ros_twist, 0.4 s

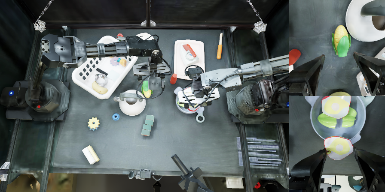R -43 -195 109, -7 -3 -100, 13 -99 2, 52. L 82 -9 77, -20 6 -98, -14 99 9, 58. Camera -279 -2 925, 32 2 -95, 2 -100 -1

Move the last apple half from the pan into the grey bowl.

right_twist: {linear: {x: 0.006, y: 0.002, z: -0.050}, angular: {x: -0.02, y: 0.25, z: 0.09}}
right_gripper: {position: 0.012}
left_twist: {linear: {x: 0.000, y: 0.001, z: -0.001}, angular: {x: 0.01, y: 0.00, z: 0.00}}
left_gripper: {position: 0.059}
